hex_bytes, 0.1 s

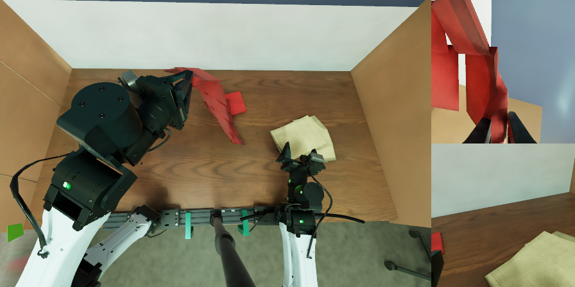R 328 588 180, 22 10 97, 97 12 -23, 99. L -49 288 235, 46 17 87, -7 -97 23, 12. Camera 785, 3 95 32, 100 -4 0

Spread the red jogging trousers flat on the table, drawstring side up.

80080080080080080000083B7707AF8797FA836FFF
